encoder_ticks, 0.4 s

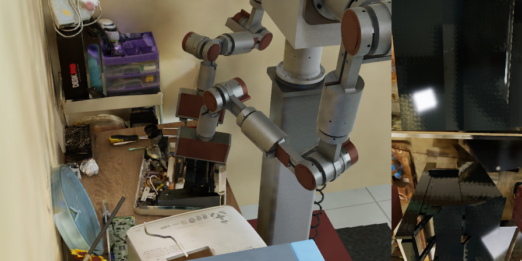R joints 100 -81 -123 -101 12 93 138, 266 -165 82, 19 10 -98, -96 24 -16, 66. L joints -88 -101 155 -94 5 87 41, 296 5 85, 9 -25 -96, -96 24 -16, 84. Torso joints 201. Base. Camera 567 1349 1158, -16 -81 -56, -98 20 0
3189,1126,649,895,2187,3102,3620,66,1052,901,3813,978,2109,3039,2512,84,201,0,0,2048

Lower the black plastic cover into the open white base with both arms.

3198,1135,692,760,2213,3246,3614,66,1052,905,3815,827,2110,3183,2524,84,201,0,0,2048
